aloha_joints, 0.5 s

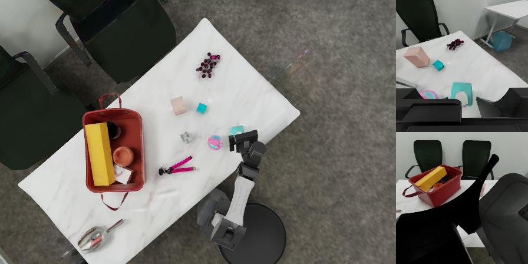R joints -84 88 58 -13 -28 -23, 104 -387 121, 54 -59 -60, -75 -67 -1, 72. Camera 238 -241 1545, 3 -5 -100, -88 -48 0
[-1.472, 1.543, 1.017, -0.229, -0.497, -0.404, 0.98]

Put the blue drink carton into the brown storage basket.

[-1.424, 1.619, 1.041, -0.155, -0.450, -0.357, 0.98]
